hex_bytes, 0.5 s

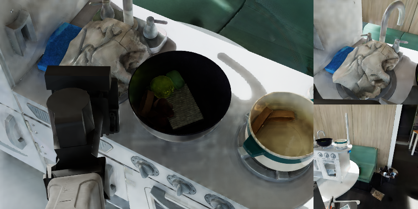R -114 724 475, 1 32 95, 100 1 -1, 51. Camera 761, 0 84 54, 100 0 0

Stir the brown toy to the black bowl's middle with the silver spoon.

7FB7F87FC8027FF7F2FFF
